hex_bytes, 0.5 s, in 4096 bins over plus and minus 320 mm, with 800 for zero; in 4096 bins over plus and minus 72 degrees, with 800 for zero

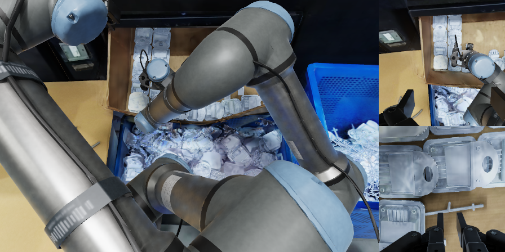R -111 871 773, 3 88 48, 15 -48 86, 17. L -233 371 532, -1 86 52, 100 3 -4, 88. Camera 856, -3 83 56, 100 3 0

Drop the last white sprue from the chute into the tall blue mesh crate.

81C8028F4800800800CF2800800800800800800000
